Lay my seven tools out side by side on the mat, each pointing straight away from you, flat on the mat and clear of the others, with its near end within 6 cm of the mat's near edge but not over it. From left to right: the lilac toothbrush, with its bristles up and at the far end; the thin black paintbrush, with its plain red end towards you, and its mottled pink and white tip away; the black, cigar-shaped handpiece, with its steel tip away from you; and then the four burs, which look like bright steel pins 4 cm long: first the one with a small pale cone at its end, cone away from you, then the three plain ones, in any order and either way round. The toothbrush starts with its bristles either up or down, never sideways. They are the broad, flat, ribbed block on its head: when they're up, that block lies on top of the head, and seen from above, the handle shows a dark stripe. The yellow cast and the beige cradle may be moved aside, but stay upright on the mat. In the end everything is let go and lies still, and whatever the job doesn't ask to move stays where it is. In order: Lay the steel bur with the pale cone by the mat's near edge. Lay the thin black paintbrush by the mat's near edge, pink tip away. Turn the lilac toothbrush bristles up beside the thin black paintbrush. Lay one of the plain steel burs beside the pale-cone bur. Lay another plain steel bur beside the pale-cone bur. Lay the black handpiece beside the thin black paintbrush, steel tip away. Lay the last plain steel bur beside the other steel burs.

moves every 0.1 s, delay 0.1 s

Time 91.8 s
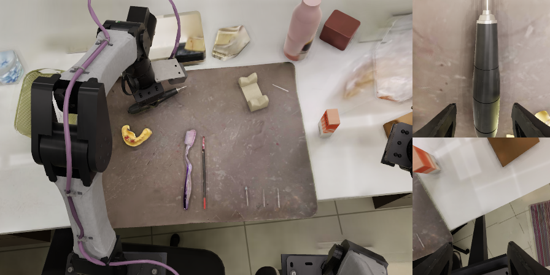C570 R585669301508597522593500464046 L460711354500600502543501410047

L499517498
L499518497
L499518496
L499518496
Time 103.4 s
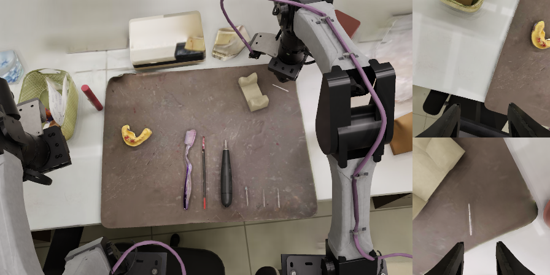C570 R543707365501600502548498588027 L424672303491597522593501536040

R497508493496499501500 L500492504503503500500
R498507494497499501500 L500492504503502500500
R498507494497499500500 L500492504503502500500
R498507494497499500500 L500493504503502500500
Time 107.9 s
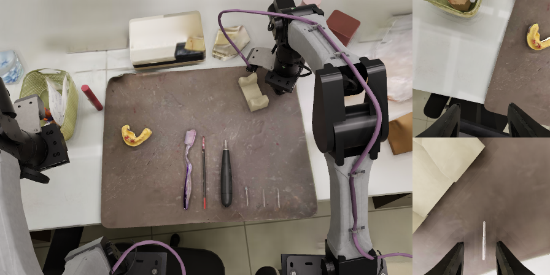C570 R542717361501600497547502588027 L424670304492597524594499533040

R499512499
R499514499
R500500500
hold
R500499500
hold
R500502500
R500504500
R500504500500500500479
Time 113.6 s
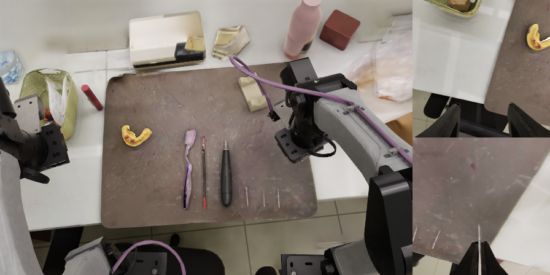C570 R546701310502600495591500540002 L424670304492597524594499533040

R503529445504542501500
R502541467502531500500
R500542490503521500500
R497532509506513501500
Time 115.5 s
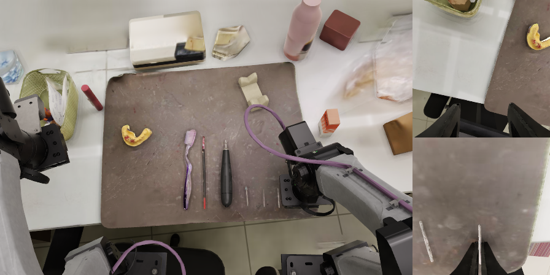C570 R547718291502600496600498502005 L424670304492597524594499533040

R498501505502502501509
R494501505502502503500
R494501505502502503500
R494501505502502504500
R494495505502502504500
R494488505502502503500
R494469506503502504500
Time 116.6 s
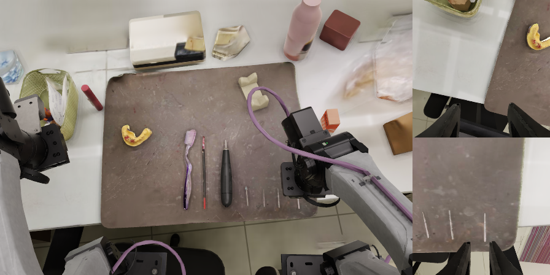C570 R546702296499600504600501501016 L424670304492597524594499533040

R557444497503515495500
R569453498505516494500
R570455502507515493500
R567456506509512494500
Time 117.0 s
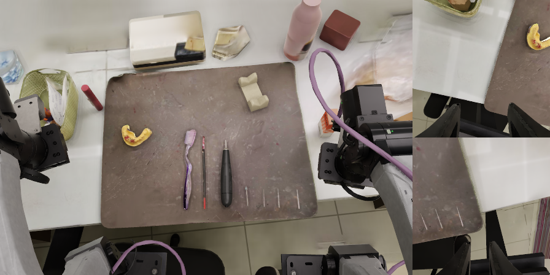C570 R562684298501599511598501479016 L424670304492597524594499533040

R564456509511511495500
R549466508509507496500
R534476507507503497500
R516488505503499499500
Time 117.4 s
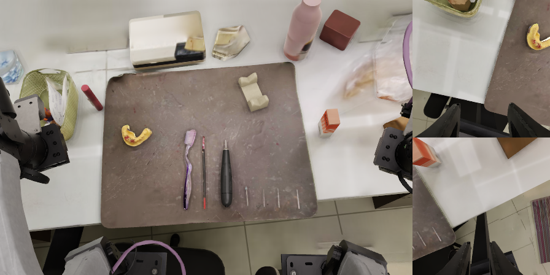C570 R582672300508598520593500462016 L424670304492597524594499533040

R507493504502498499500
R504495503
R504495503
R504495503
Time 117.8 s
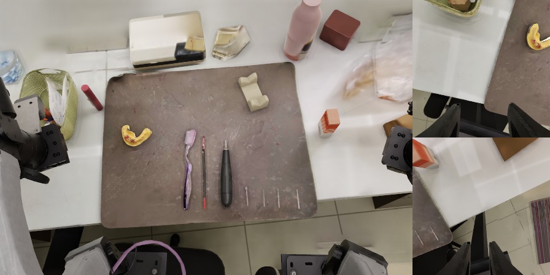C570 R584671300507598520593500464016 L424670304492597524594499533040

R504495504503501499500
R504495504503501499500
R504495504503501499500
R505495503503501498500
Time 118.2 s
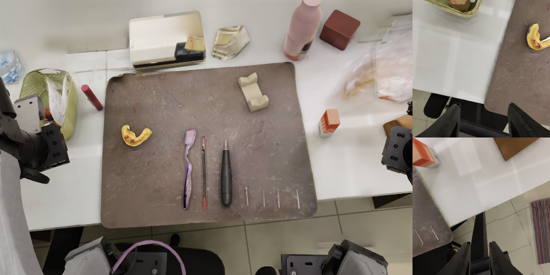C570 R584671300507598520594500465016 L424670304492597524594499533040

R505495503502501498500
R505495503503501498500
R505495503502501498500
R505495503502501498500
R505495503503501498500
R505495503503501498500
R505495503503501498500
R505495503503501498500
R505495503503501498500
R504495503502501498500
R504495504
R503495503
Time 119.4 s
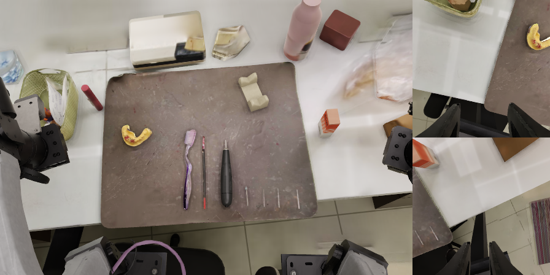C570 R584670300507598520593500464016 L424670304492597524594499533040

R503497503
R502497502
R502498502
R502498502
R502498502
R502498502
R502498502
R502498502
R501498502
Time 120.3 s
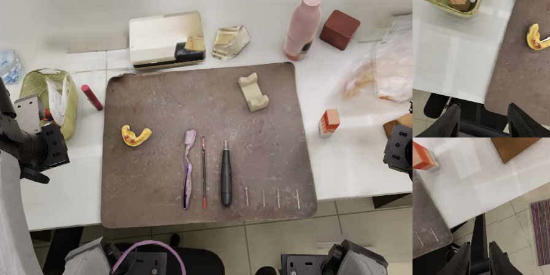C570 R584670301508597521593500464016 L424670304492597524594499533040

hold
hold
hold
hold
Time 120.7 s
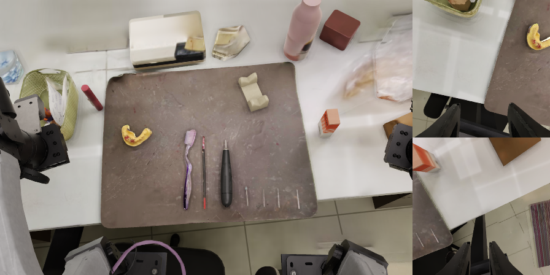C570 R584669301508597522593500464016 L424670304492597524594499533040

hold
hold
hold
hold
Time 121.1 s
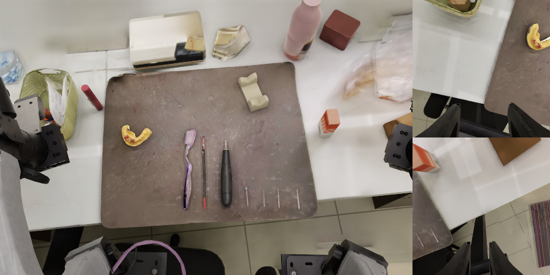C570 R584669301508597522593500464016 L424670304492597524594499533040

done
